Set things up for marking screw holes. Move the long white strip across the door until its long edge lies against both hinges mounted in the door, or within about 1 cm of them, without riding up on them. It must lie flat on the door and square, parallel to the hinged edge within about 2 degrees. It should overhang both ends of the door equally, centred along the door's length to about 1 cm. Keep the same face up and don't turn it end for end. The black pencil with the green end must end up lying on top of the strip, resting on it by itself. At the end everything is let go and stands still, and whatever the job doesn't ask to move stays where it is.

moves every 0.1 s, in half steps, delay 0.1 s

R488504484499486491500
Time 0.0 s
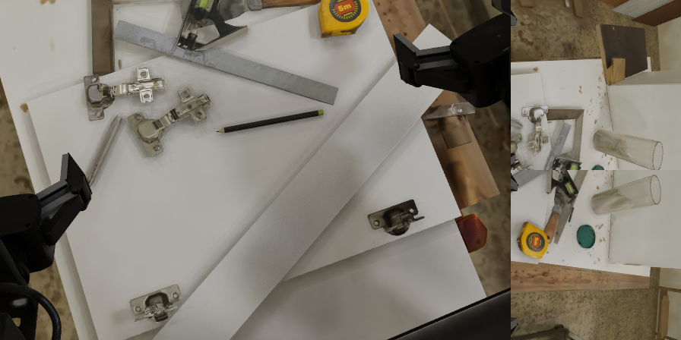C580 R545655322464558573589498546107e598647219 L438655283484559579598501518107e460649170

R477508467497474482500
R470506461498468480500
R469506461497466482500
R470508461498468480500
R470510461498468480500
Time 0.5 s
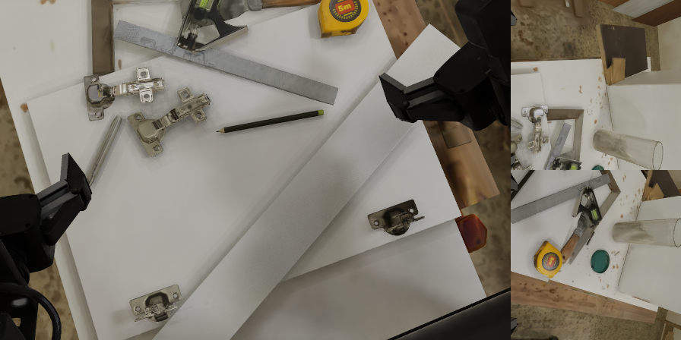C580 R539657314457566561574487566107e609644227 L438655283484559579598501518107e460649170

R469508461498466480500e545476569
R472508464498468480500e550466581
R478510470500470479500
R481510475500470479500
R476512469498468479500
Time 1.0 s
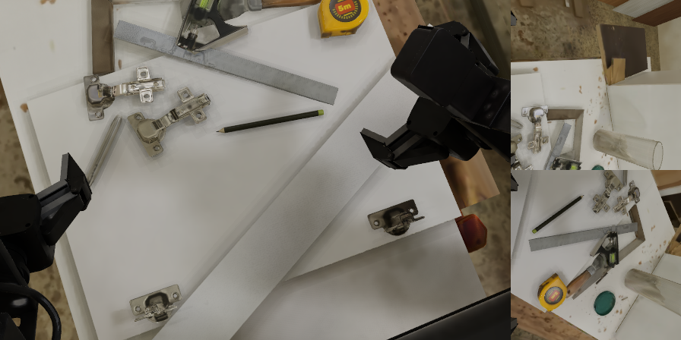C580 R531660302453575546548478585107e619636247 L438655283484559579598501518107e460649170

R477512474500470479500e506446613
R477512474500470479500
R476514469498468479500
R474514471498468480500e470452595
R475516473500468481500
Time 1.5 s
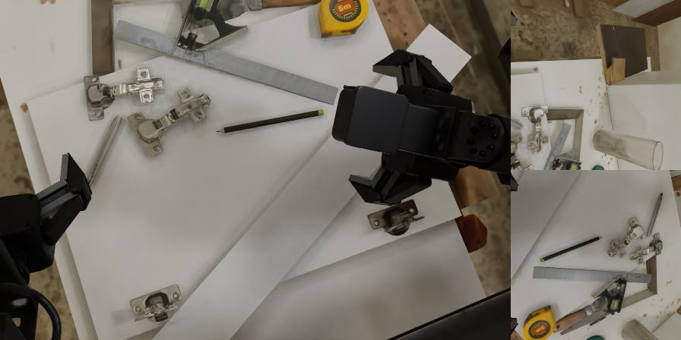C580 R525664292457585530518475595107e618625273 L438655283484559579598501518107e460649170

R476518471500468479500
R473518466498466479500e441456580
R476520471500466479500
R476520471500468481500
R477524467498468480500
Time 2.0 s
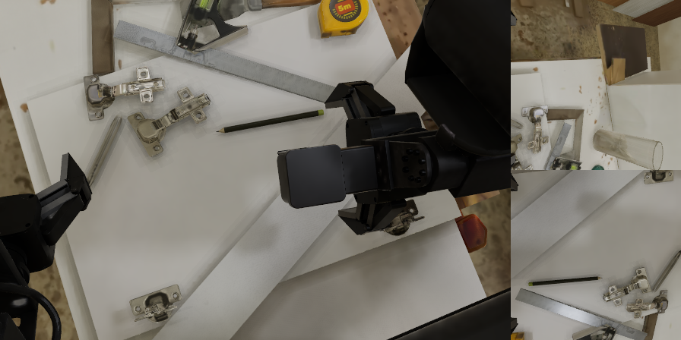C580 R519669284466592517485476596107e604615293 L438655283484559579598501518107e460649170

R478524472498468480500
R479526474500468479500e422456547
R479528474500468479500e418458539
R481530475500468481500
R483530476500468481500
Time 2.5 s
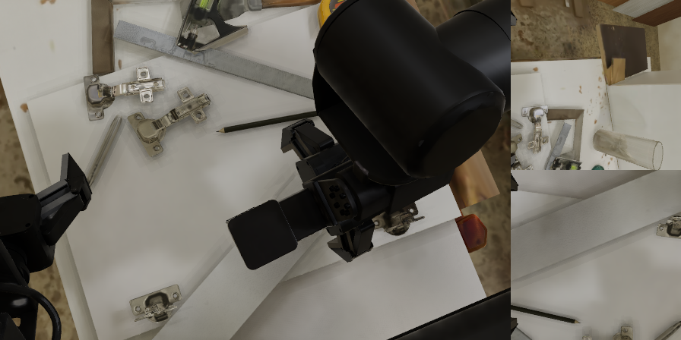C580 R513676275479598506454485588107e584606304 L438655283484559579598501518107e460649170

R486532477498470480500e424454520
R488528484499474485500e431442520
R495522496502480488500
R500512500502490492500
R499512497502492494500e465464506
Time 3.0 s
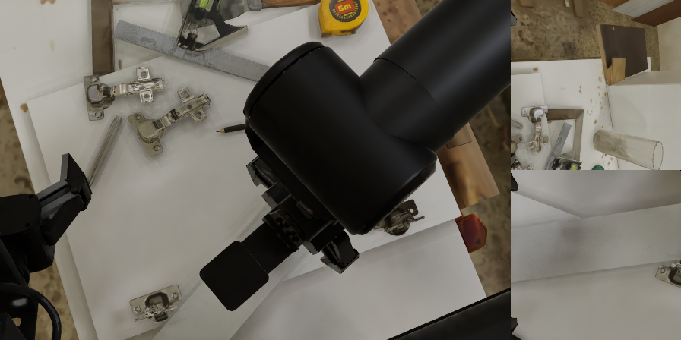C580 R510683270492600501435494575107e568597307 L438655283484559579598501518107e460649170

R497514495500490494500e458454506
R497512503502490492500
R497512503502490494500
R497512497499492496500
R499510497500492494500
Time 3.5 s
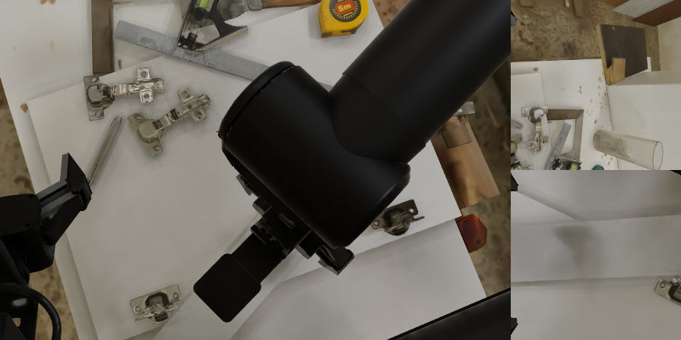C580 R509686269497600500428497570107e560591308 L438655283484559579598501518107e460649170

R497510497500492494500e470478497
R498506499e480480498
R503502505
hold
hold
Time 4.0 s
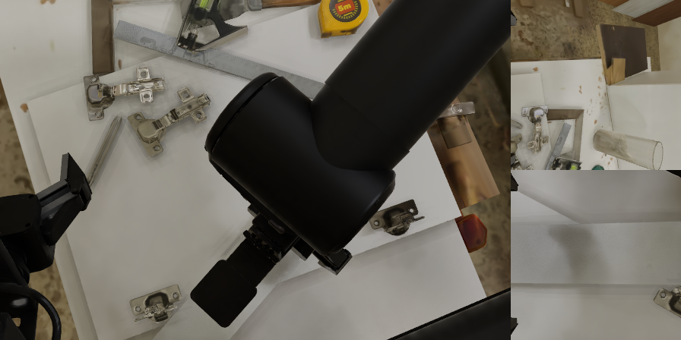C580 R508688268500600500426500567107e556588307 L438655283484559579598501518107e460649170

hold
R502526501500498500488
R503552503500498500488
R508556501501500498486
R507546498500500500493
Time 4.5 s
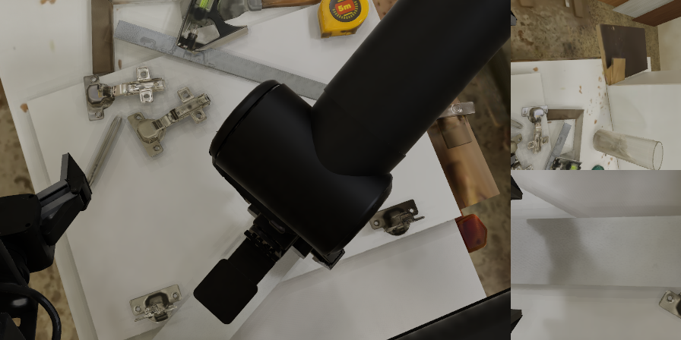C580 R508694269499600501425499566096e556590307 L438655283484559579598501518107e460649170

R501532496500500500493
R503520499499500497495e508526496
R500510500500500500466e509518499
R501504496499502502468
R501500498500500500478
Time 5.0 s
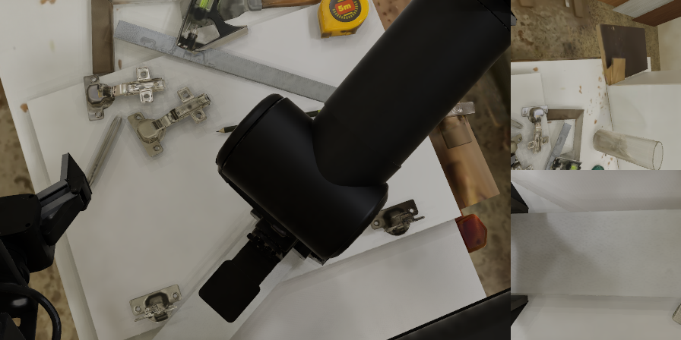C580 R509700269500600501425499566074e556596306 L438655283484559579598501518107e460649170

R501500498500500500486
R501500498500500500486
R500500500500500500486
R504490495
R507482492
R507454490
R507432492
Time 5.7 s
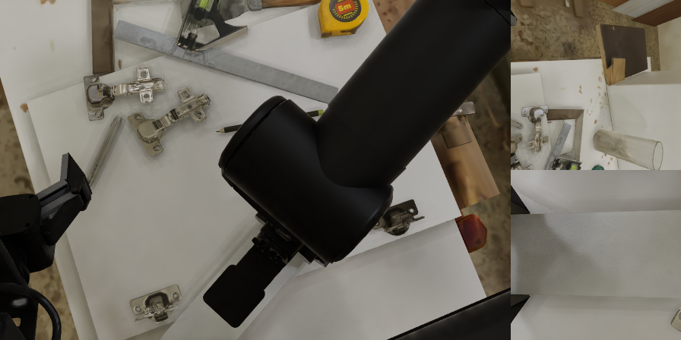C580 R511697268500600500425500566070e557595306 L438655283484559579598501518107e460649170

R497410497
R491398501
R487436506
R489478507e501478503
R499498504e499488502
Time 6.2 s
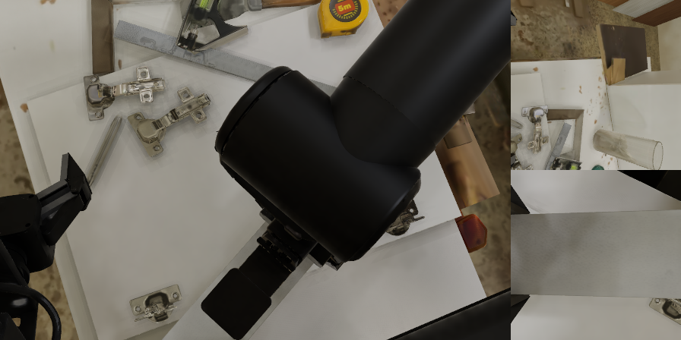C580 R511680266500600500425500566070e560588308 L438655283484559579598501518107e460649170

hold
hold
R496498501
hold
hold
hold
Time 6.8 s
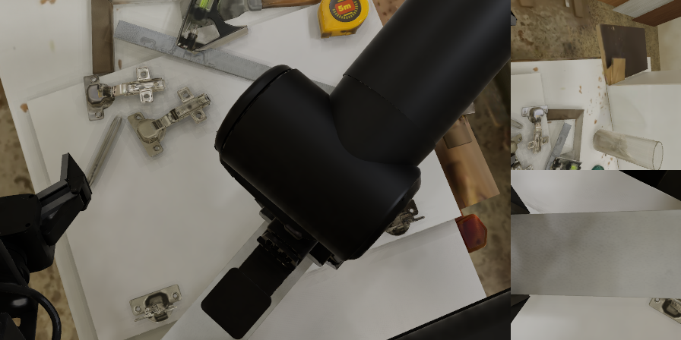C580 R511679267500600501425499566070e559586308 L438655283484559579598501518107e460649170

hold
R489498509500512500490
R477496518500522500490
R465498524499532502490e488500498
R463500524497538501490e484492497
R466504529500538500490
R469508524501538498490
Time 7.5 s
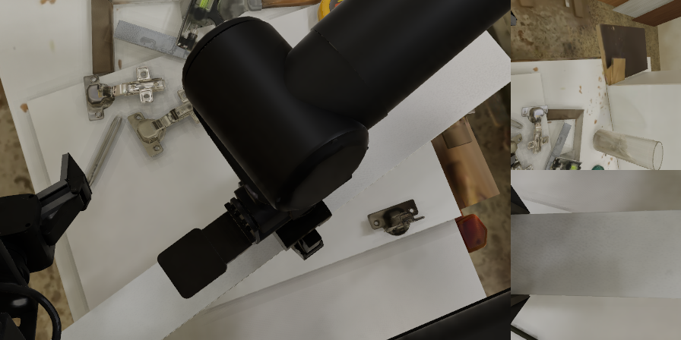C580 R505679272499600500444499583070e557587308 L438655283484559579598501518107e460649170

R474526509500536500490
R480540504500534500490e487516494
R497554495499520497490e492524493
R503556499
R507548492
